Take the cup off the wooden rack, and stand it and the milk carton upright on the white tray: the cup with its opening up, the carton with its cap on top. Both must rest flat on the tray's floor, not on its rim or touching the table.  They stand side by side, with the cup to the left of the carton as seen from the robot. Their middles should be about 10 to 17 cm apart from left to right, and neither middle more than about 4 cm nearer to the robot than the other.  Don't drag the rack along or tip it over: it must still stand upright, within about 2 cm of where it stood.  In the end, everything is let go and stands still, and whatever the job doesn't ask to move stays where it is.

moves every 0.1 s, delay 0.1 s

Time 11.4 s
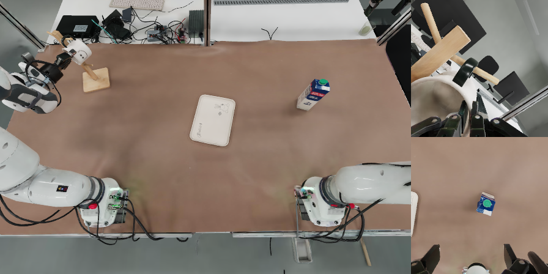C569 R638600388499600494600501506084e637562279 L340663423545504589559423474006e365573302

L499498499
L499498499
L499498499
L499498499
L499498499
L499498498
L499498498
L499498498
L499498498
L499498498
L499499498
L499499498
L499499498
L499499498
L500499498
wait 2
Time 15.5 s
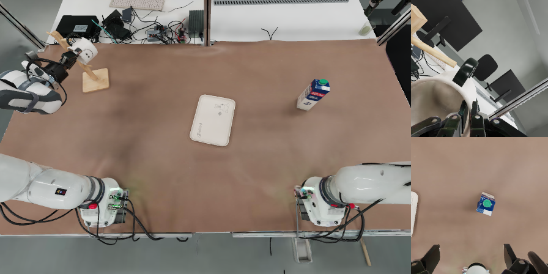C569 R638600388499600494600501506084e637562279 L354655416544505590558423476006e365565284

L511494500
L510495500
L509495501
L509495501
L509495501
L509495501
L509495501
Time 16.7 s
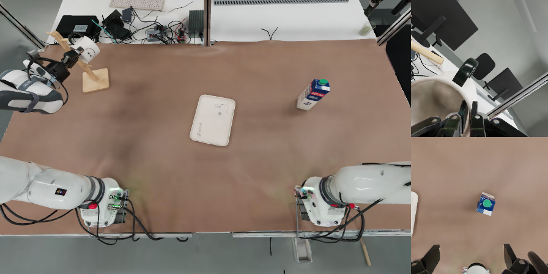C569 R638600388499600494600501506084e637562279 L357653415546504589559424473006e364564282

hold
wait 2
L507502498499501501494
L515502495497503502494
L529503490494509506494
L539503486491515510494
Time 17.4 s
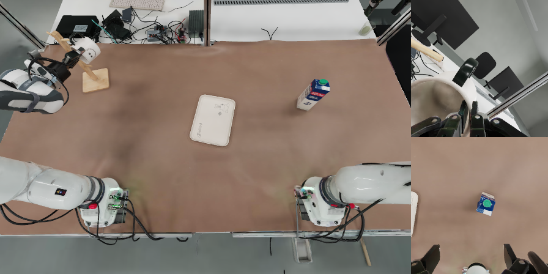C569 R638600388499600494600501506084e637562279 L359654415546506589560424474006e365564281

L546503482488520512494
L546504481487520513494
L544506483486519513494
L543509485486518513494
L543512487485517512494
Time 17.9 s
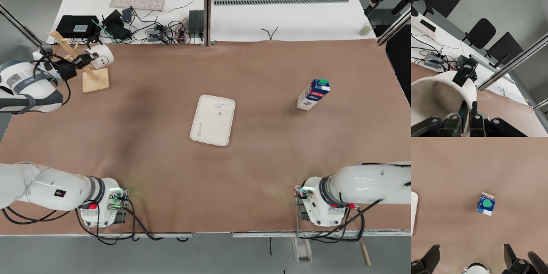C569 R638600388499600494600501506084e637562279 L378657408563528573566431469006e365563274

L543514488485516512494
L542516488484514512494
L542517488484513512494
L541516488485511512494
L541516489485510512494
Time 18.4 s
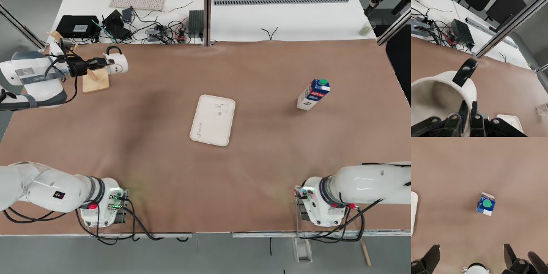C569 R638600388499600494600501506084e637562279 L394661403568547556570436468006e366562271

L541516489485508512494
L540516489485507511494
L540517489485506511494
L540517488485505511494
L539518489486503511494
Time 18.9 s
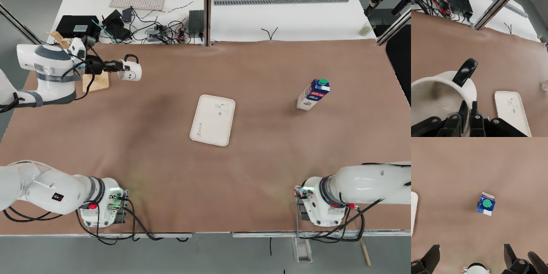C569 R638600388499600494600501506084e637562279 L410666397566563540575441470006e369562271

L540519490486502511494
L540521491486501511494
L540523491486500511494
L539525493486498511494
L539527494486497512494
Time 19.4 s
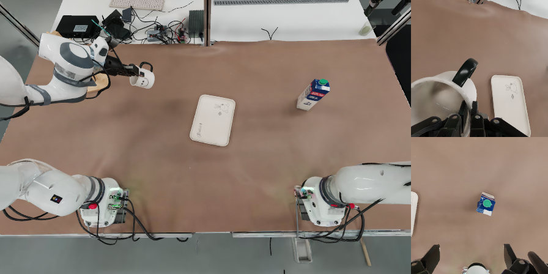C569 R638600388499600494600501506084e637562279 L428670389559576527581446476006e373562272

R501508500500496500500 L540528495486496512494
R502515500500492500500 L541528496486495512494
R504529500501486500500 L542528497487494511494
R506539499501481500500 L541529498488493511494
R508546497502478500500 L541529498488491511494
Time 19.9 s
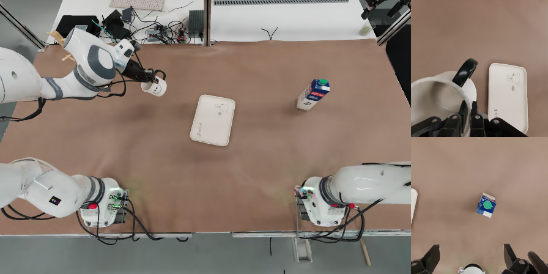C569 R638604389499600494599501514084e637562279 L443674384550585520587452485006e378563274

R510548493502477500500 L541530497488490512494
R511546490502476500500 L542529497488489512494
R511545488503476500500 L542529497489488511494
R511544488503476500500 L543530498490487511494
R510544488503476499500 L542531498490486512494
